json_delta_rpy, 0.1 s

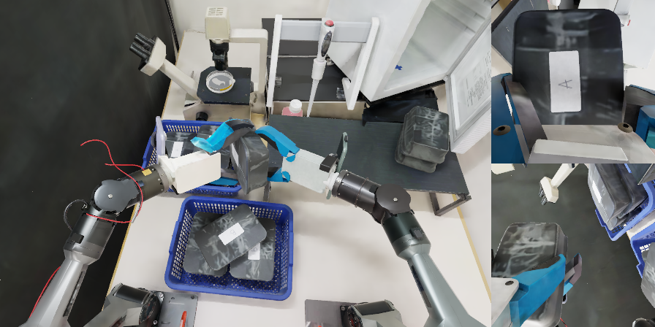R 302 5 355, 51 84 -21, -38 0 -93, 92. L 293 37 366, 65 -72 -24, 36 1 93, 126. Camera -81 7 915, 53 3 -85, 6 -100 0

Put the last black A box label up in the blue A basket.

{"right": {"grip": 0.62}, "left": {"position": {"x": 0.1, "y": 0.2, "z": -0.4}}}
